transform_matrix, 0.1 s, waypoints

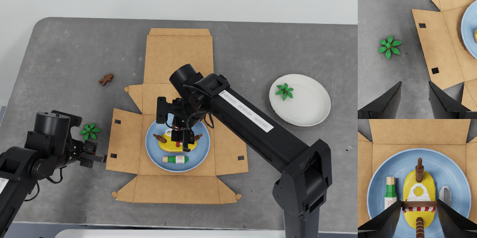R 332 5 110, 1 36 -93, 100 -1 0, 43. L 266 235 151, 47 -13 -87, -27 -96 0, 31. Camera -1 -2 848, 45 0 -89, 0 -100 0
right matrix: 0.010 1.000 0.007 0.332 0.934 -0.012 0.358 0.005 0.358 0.003 -0.934 0.110; gripper: 0.043
left matrix: 0.841 -0.265 0.472 0.266 -0.231 -0.964 -0.130 0.235 0.489 0.000 -0.872 0.151; gripper: 0.031

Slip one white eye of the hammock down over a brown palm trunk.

right matrix: 0.012 1.000 0.017 0.335 0.933 -0.017 0.359 0.005 0.359 0.011 -0.933 0.109; gripper: 0.000
left matrix: 0.841 -0.264 0.473 0.266 -0.229 -0.964 -0.132 0.234 0.491 0.003 -0.871 0.150; gripper: 0.032
